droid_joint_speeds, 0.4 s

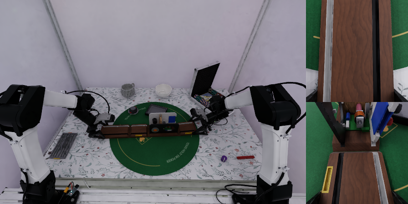R joints 9 123 73 -34 -53 -81, 363 -207 23, -5 80 -60, 100 6 -1, 86. L joints -7 110 64 -39 29 78, 332 281 14, 3 -50 -87, -100 -7 0, 86. Camera -167 -1 655, 76 2 -65, 2 -100 0

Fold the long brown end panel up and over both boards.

[0.28, -0.12, 0.32, -0.43, 0.69, 0.25, 0.21, 0.00, 0.00, 0.00, -0.01, 0.00, -0.01, 0.14]
